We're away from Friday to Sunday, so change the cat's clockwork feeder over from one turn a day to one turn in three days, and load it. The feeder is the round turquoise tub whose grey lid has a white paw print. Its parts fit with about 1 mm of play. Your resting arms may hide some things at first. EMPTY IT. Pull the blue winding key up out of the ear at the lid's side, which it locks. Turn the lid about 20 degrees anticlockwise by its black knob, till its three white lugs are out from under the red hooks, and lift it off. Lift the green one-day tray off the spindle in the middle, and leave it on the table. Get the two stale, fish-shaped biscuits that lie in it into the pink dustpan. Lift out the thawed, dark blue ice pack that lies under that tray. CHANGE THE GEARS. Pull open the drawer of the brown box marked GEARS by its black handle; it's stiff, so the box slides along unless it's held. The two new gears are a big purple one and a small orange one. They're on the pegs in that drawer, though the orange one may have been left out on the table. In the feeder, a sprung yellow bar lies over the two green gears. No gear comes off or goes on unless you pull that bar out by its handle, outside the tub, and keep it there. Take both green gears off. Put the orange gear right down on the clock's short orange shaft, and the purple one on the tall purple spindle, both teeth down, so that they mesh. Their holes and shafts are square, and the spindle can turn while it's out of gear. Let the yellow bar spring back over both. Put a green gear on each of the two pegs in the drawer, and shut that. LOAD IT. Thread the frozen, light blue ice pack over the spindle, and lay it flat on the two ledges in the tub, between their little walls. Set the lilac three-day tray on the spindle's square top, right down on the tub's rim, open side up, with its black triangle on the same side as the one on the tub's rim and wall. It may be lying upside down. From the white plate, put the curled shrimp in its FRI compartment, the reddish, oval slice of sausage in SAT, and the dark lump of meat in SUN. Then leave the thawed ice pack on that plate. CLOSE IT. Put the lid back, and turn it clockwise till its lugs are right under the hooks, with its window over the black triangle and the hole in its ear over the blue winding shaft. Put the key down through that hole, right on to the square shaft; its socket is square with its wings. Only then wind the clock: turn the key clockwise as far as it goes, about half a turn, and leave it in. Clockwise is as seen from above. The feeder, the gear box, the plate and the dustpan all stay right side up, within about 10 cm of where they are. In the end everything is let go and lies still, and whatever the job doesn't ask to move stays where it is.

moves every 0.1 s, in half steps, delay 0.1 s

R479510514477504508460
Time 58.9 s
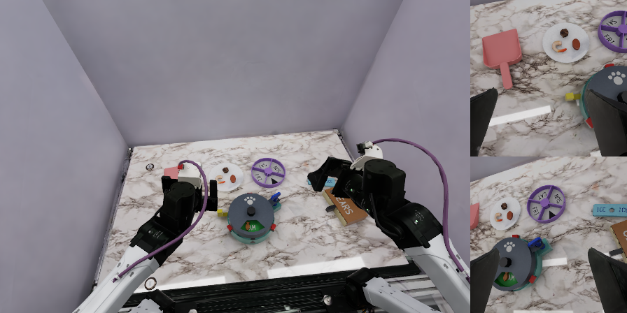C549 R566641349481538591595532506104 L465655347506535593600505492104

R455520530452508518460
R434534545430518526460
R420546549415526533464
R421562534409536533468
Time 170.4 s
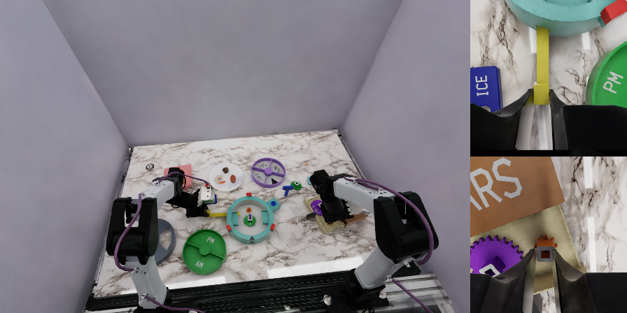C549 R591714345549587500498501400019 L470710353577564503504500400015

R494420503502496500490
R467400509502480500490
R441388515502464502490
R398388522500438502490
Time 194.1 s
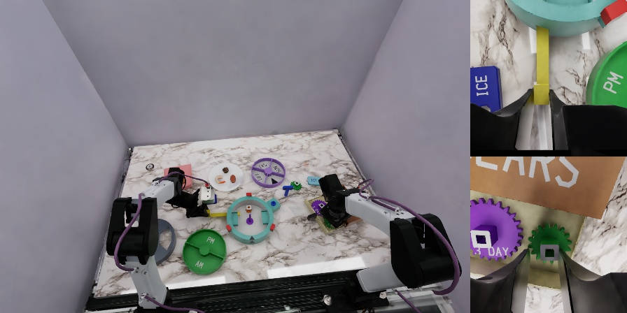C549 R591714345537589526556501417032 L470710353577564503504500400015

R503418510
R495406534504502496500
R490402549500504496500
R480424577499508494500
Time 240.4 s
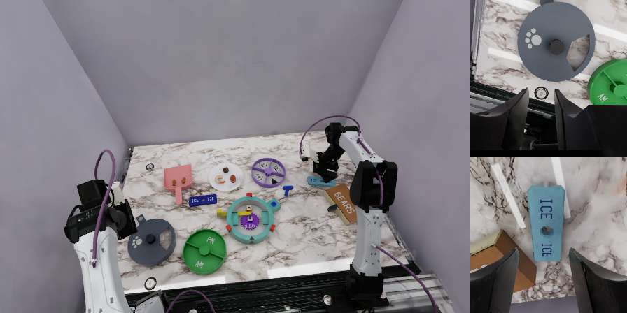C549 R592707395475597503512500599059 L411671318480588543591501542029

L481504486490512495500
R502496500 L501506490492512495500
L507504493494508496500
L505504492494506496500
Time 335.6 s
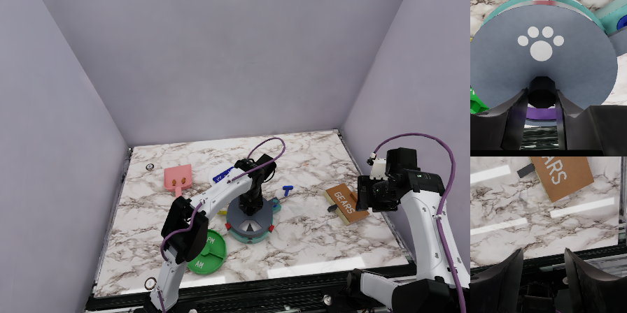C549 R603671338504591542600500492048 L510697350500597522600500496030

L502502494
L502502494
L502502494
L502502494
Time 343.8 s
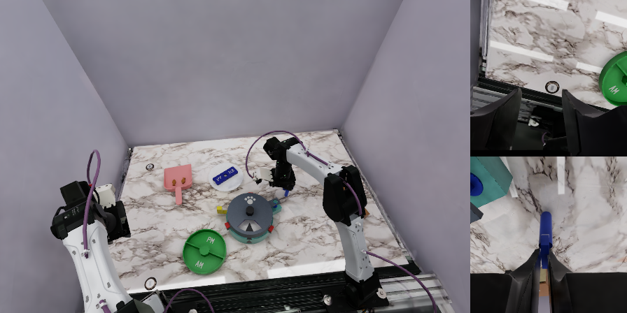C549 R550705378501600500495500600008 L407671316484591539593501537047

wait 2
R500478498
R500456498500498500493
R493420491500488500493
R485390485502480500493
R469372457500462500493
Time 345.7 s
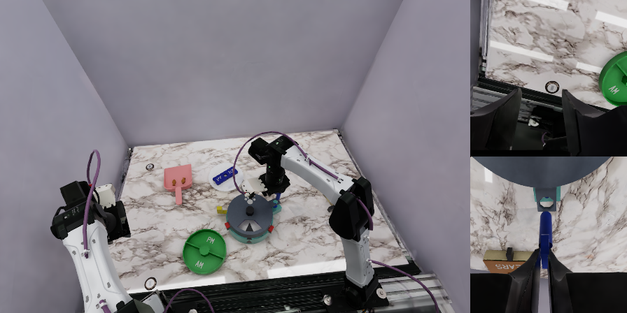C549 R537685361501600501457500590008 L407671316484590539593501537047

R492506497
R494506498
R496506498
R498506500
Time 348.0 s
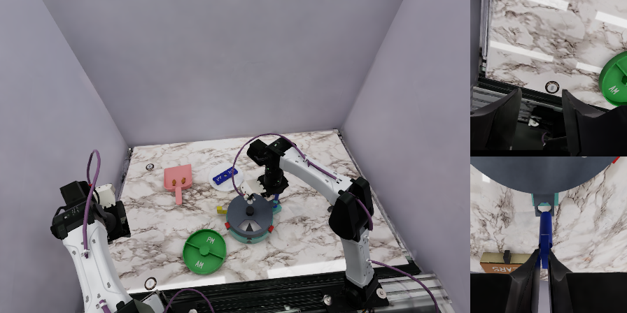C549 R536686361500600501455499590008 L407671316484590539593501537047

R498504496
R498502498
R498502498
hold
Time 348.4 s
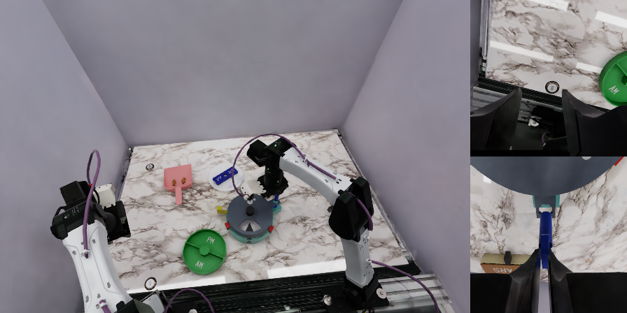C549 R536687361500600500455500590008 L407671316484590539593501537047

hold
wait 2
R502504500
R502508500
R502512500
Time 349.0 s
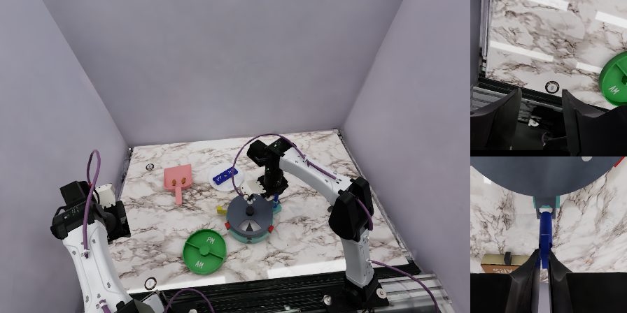C549 R535687361500600500455500590008 L407671316484590539593501537047

R502514500
R500512502
R500512502
R500510504
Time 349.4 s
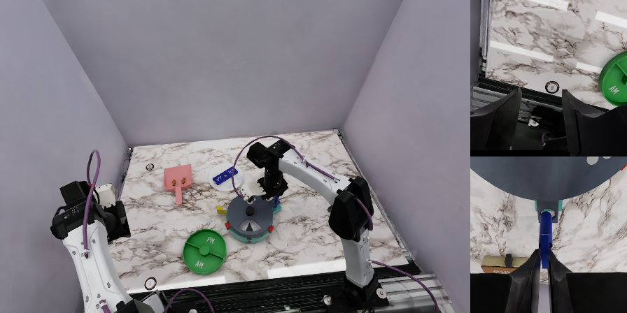C549 R536689360501600499455501589008 L407671316484590539593501537047

R500510502
R500504502
hold
R500496502
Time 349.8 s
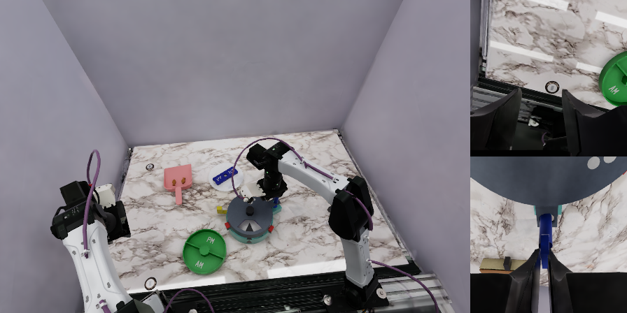C549 R536691361500600499455501589008 L407671316484590539593501537047

R502496502
R502496502
R502496502
R502496500
R502494500
R502494500
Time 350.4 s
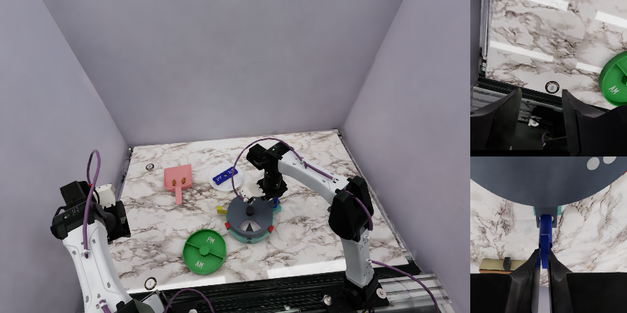C549 R536691361500600499455501589008 L407671316484590539593501537047

R500494500
R500494500
R500494500
R500494500
R500498502
R500504504
R502508504
R500510502
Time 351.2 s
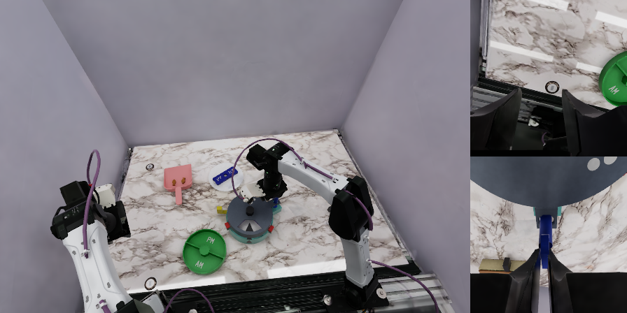C549 R536692361500600499455501589008 L407671316484590539593501537047

R500512502
R498510502
R498514502
R498514502
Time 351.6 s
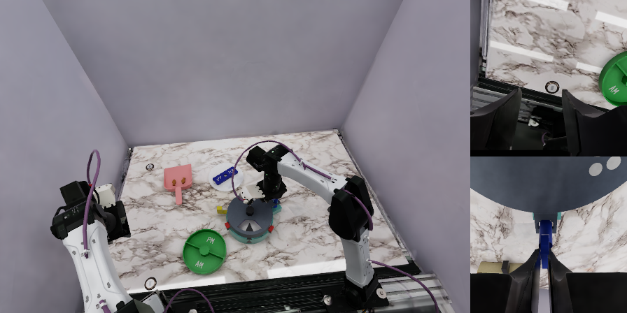C549 R535694361500600499455501589008 L407671316484590539593501537047

R498520502
R498522502
R496514502
R496508502
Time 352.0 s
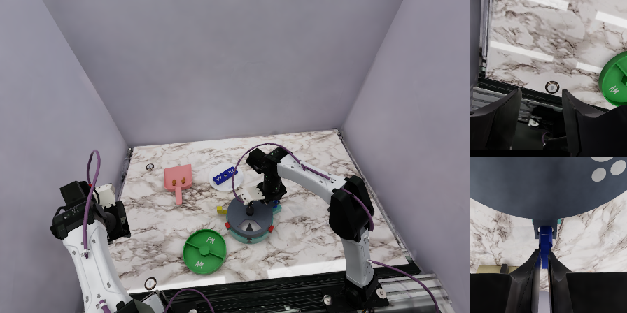C549 R535697361500600500455500589008 L407671316484590539593501537047

R496504502
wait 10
R498504500498524502493
R500504502498548502493
R498502502498574502493
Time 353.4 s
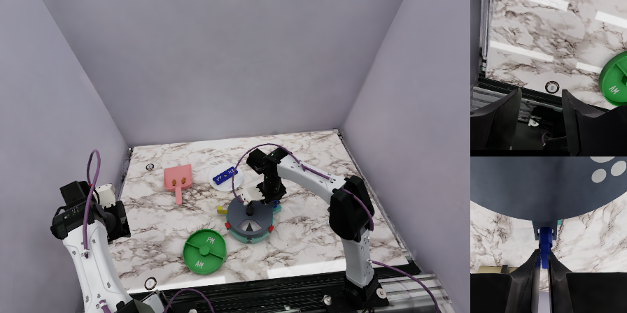C549 R535697361500600500458500591008 L407671316484590539593501537047

R498502502498590502493
R498502504496598502493
R498502502496604502493
R498502502496606502493
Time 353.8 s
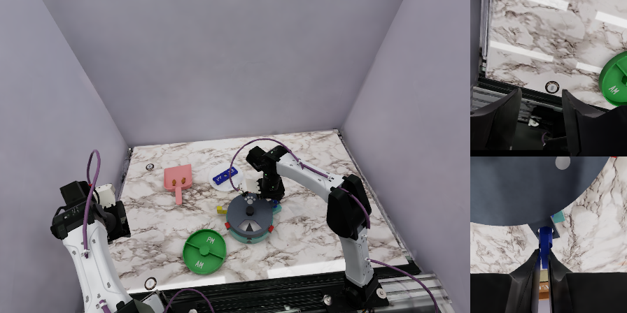C549 R536697361499600501493499600008 L407671316484590539593501537047

R500502502498606502493
R500502502498606502493
R500502502496606500493
R500502504496608500493
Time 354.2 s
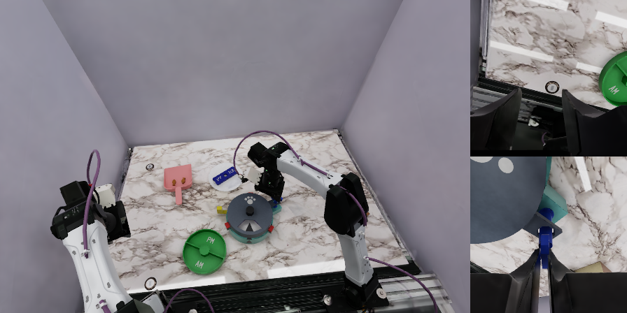C549 R536697361498600502538499593008 L407671316484590539593501537047

R500504502496608500493
R500504502496608500493
R500504502496608500493
R502504502496608498493
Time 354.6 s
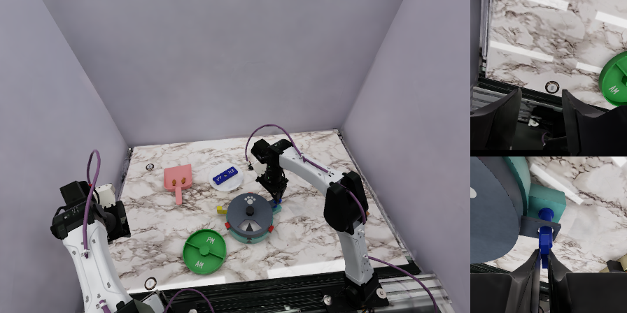C549 R536697361498600502576500565008 L407671316484590539593501537047

R502504502496608498493
R502504500496606498493
R502504500496606498493
R502504500496606498493
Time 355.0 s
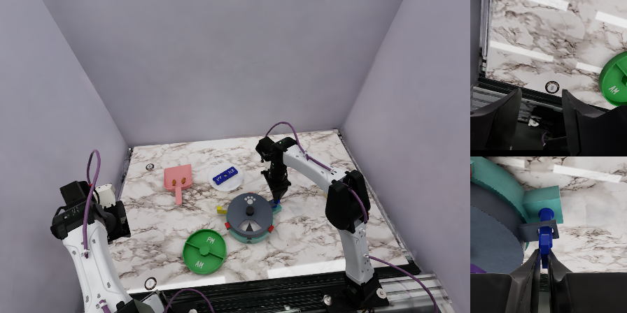C549 R536697362498600502597501523008 L407671316484590539593501537047

R502504498498606498493
R502504498498606498493
R502504498498606496493
R502504498496606496493
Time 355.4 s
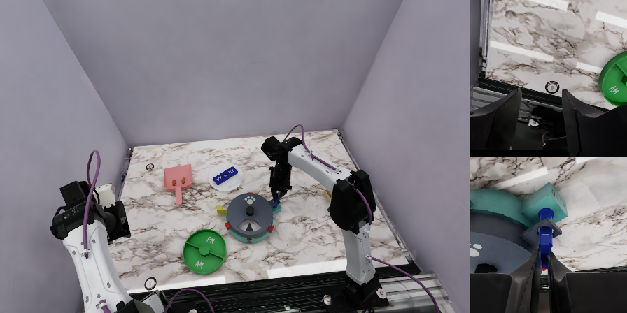C549 R536697362498600502597502476008 L407671316484590539593501537047

R504504498496606496493
R504504498498608496493
R504504498498608496493
R504504498496608496493
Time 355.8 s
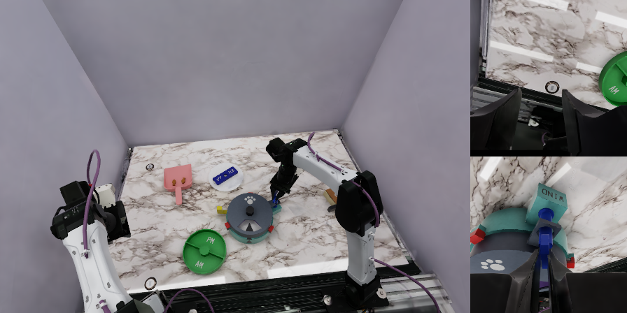C549 R536697361499600502576502435008 L407671316484590539593501537047

R504504498496606496493
R504504498496602496493
R504504498496598496493
R504504498498570496493
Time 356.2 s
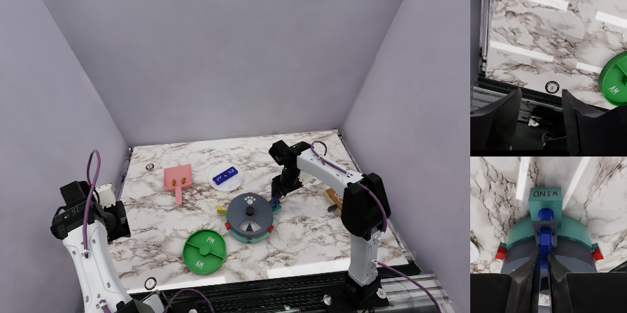C549 R537697361499600502538502407008 L407671316484590539593501537047

R502504500498546496493
R502504498498524496493
R502504498499514494493
R502504498499510494493
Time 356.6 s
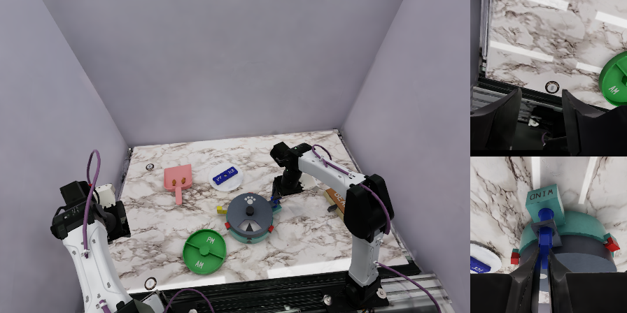C549 R537697361499600501518501402007 L407671316484590539593501537047

R504504498499510494493
R502504498498508496493
R502504500500506496493
hold
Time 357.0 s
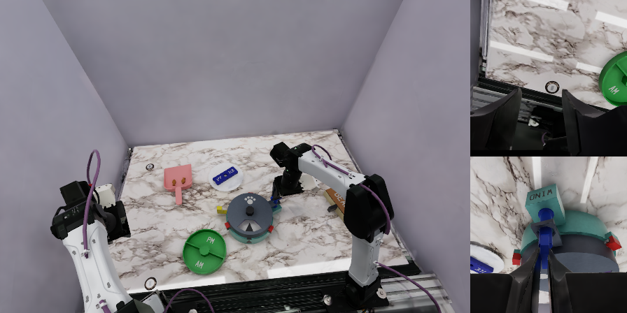C549 R537697361499600500515501401007 L407671316484590539593501537047

R502504502
R504504502
R504504502
R504504502
R504502502500500498520
R504502502500500498520
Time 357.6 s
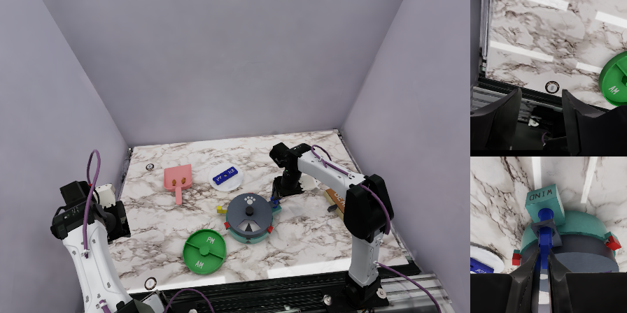C549 R536697361500600500513500401008 L407671316484590539593501537047

R504502502500500498518
R504502500
R506502499498494498500
R504502498498494500500
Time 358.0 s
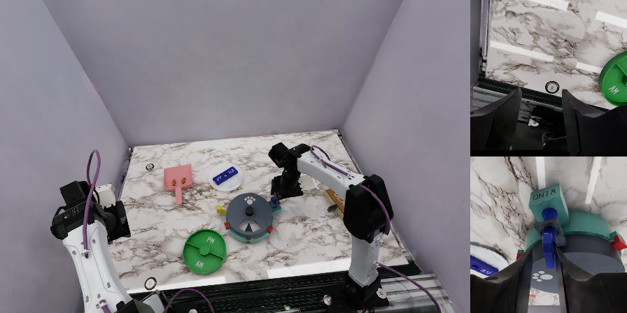C549 R536697362501600502511502401026 L407671316484590539593501537047

R504502496498494500500
R502478496
R500456496
R502434494498496500500
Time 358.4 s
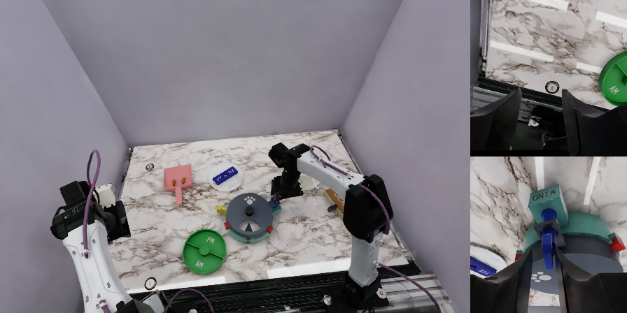C549 R536697361501600501513501401026 L407671316484590539593501537047

R504416498500494500500
R538406483501478494500
R571400468499462488500
R621406448504436478500
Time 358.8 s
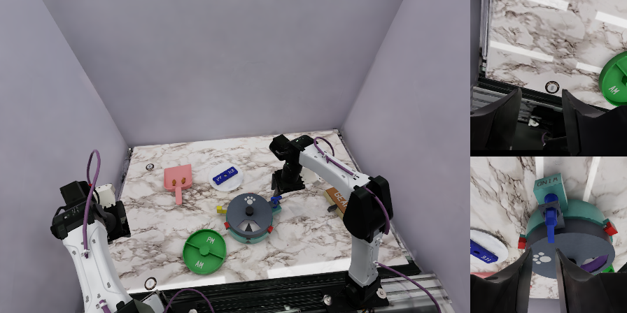C549 R537687362501600502518502402026 L407671316484590539593501537047

R658400439510414473500
R676408432518398471500
R681426427521388470500
R678456431523382470500
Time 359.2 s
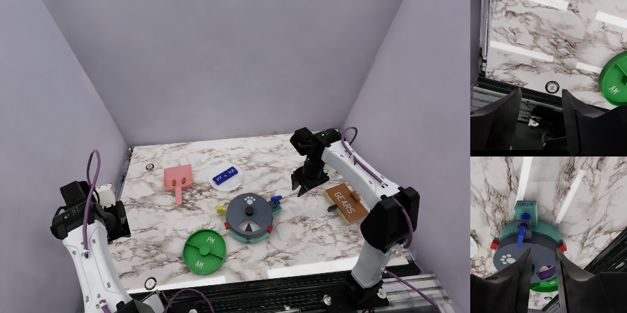C549 R558676354510599508550502414026 L407671316484590539593501537047

R671472444527378470500
R668480456534378477500
R665480466538378479500
R640482478537392485500
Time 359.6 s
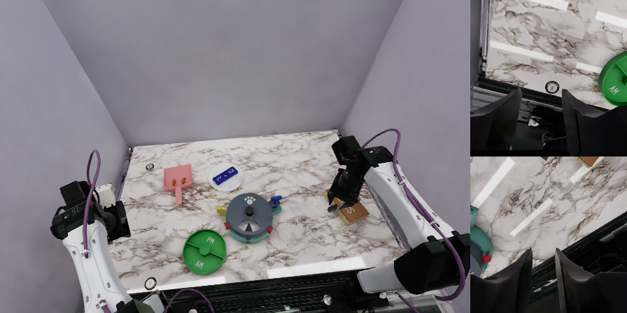C549 R585673341514597522585499447026 L407671316484590539593501537047

R613486487533402491500
R564488505527424494500
R522488522520444498500
R492490529516460499500
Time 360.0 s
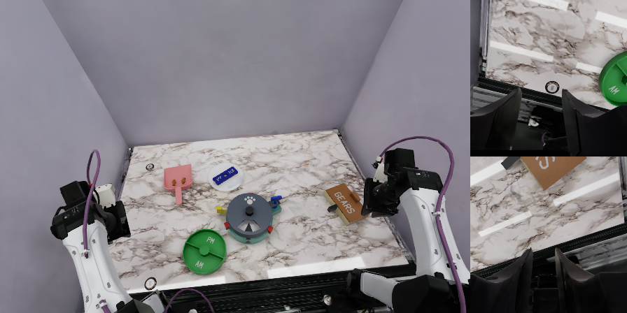C549 R605672334509593534598498478026 L407671316484590539593501537047

R488490527516476501500
R490490523514486503500
R490490521514490503500
R490490519512494503500
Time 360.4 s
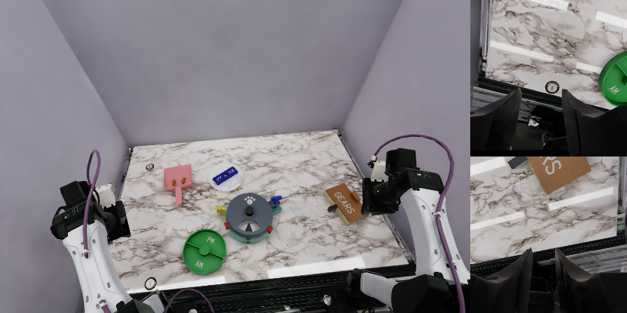C549 R605672336506593537599498490026 L407671316484590539593501537047

R493490513510498503500
R496492506506500501500
R500496502
hold
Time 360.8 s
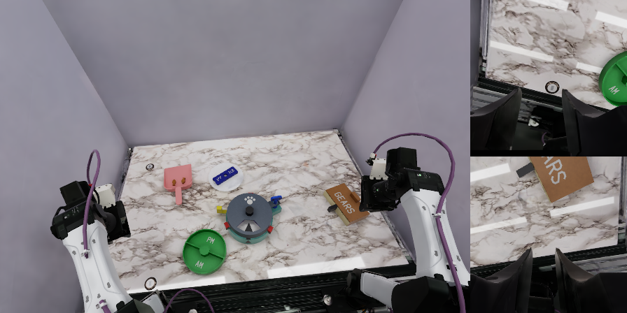C549 R604671338504591542600500492026 L407671316484590539593501537047

hold
hold
hold
hold
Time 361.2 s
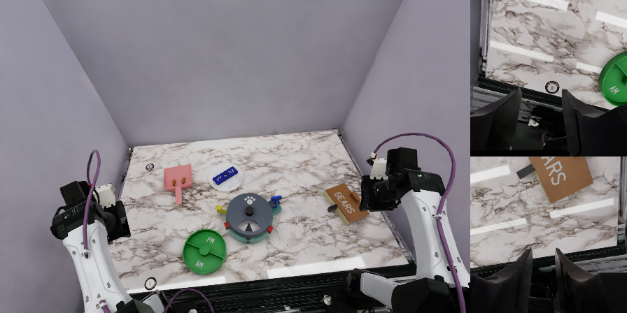C549 R604671338504591542600499493026 L407671316484590539593501537047

hold
hold
hold
hold
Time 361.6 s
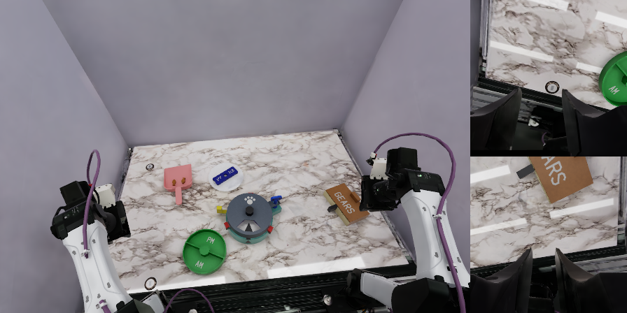C549 R604671338504591542600499493026 L407671316484590539593501537047

hold
hold
hold
hold
